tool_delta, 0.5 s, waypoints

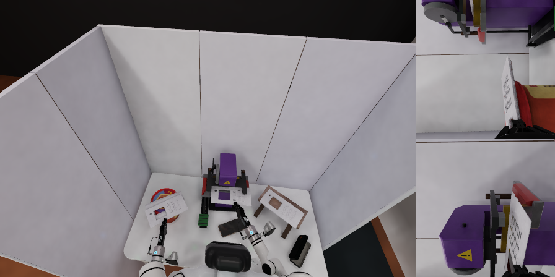R 161 1060 497, -42 0 91, 0 100 0, 2. L -225 1140 437, 5 1 100, 0 100 0, 2. Camera 1319, 1 73 68, 100 -1 0

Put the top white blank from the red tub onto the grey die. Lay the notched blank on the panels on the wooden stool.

R581499433500532500498 L578424512500514499498
